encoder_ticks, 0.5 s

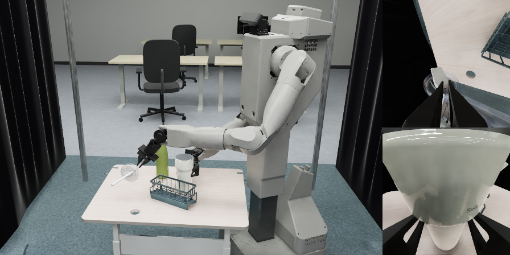R joints 11 -13 15 82 -7 18 37, 478 -35 99, 60 79 -8, 80 -60 0, 80. L joints 42 20 -57 -72 -50 5 51, 723 -5 202, 50 -28 -82, -65 51 -57, 11. Camera 1021 1658 1012, -30 -89 -34, -95 32 0
2178,1899,2215,2986,1971,2254,2471,80,2525,2274,1396,1226,1482,2106,2631,11

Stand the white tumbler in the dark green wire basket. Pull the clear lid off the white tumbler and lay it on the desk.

2178,1899,2215,2986,1971,2254,2471,39,2569,2196,1322,1393,1370,2116,2555,0
